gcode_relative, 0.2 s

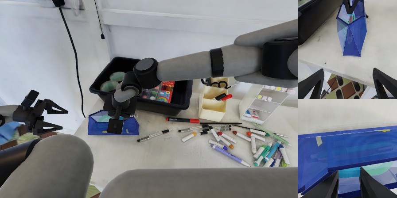R 399 171 66, 8 20 -98, 5 98 20, 27. L 388 382 71, 9 -91 -40, -100 -10 0, 69. Base. Camera 63 61 512, 69 0 -72, -1 -100 -1

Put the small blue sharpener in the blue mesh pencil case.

T1 G91 G1 X-1.4 Y1.8 Z-2.2 A0.2 B0.1 C0.1 S0.0
T2 G91 G1 X0.0 Y0.0 Z0.0 A0.0 B0.0 C0.0 S70.0
